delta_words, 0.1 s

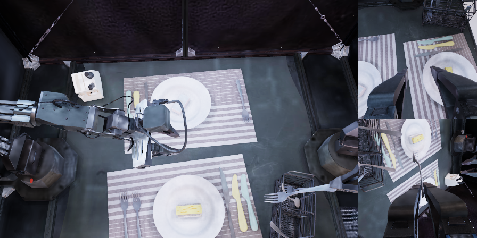R 303 592 131, -70 71 0, -71 -70 7, 2. L -20 663 251, 79 62 2, 1 1 -100, 33. Camera 933, -2 90 43, 100 2 0

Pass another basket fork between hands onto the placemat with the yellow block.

R left 58 down 10 away 34 tipaway 1 ccw 1 tipleft 4 close 2 L right 12 up 3 away 5 tipnear 1 ccw 1 tipright 2 open 1
